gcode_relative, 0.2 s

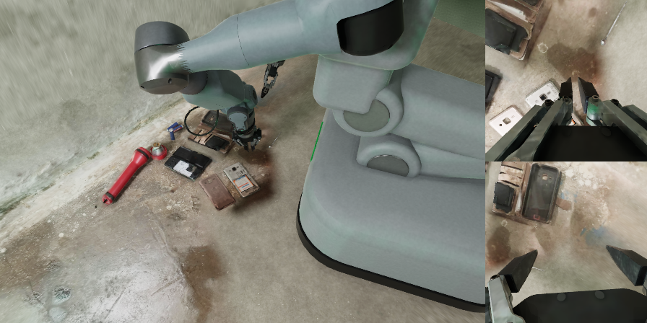R 275 -268 127, 28 5 -96, 18 -98 0, 101. L 246 -31 59, -5 -27 -96, -95 -30 13, 11. Camera 3 780 1019, 20 -61 -77, -95 -32 0

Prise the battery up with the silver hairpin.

T1 G91 G1 X-0.3 Y-0.5 Z-0.4 A-0.2 B0.0 C0.1 S101.4
T2 G91 G1 X-6.2 Y-17.1 Z-2.4 A-1.8 B-0.9 C-3.5 S10.1
